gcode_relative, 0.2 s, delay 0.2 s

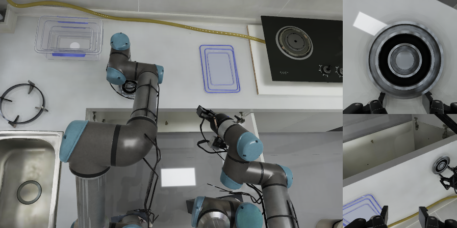R 432 -129 249, 66 12 -75, 31 86 40, 53. L 731 172 9, -1 -1 -100, -32 95 0, 60. Camera 165 177 1151, 28 -17 -94, -16 -98 13

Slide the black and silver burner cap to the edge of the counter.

T1 G91 G1 X12.8 Y33.6 Z-36.1 A6.1 B-1.4 C-3.4 S53.0
T2 G91 G1 X-20.5 Y-6.9 Z0.1 A0.0 B0.0 C0.0 S59.6
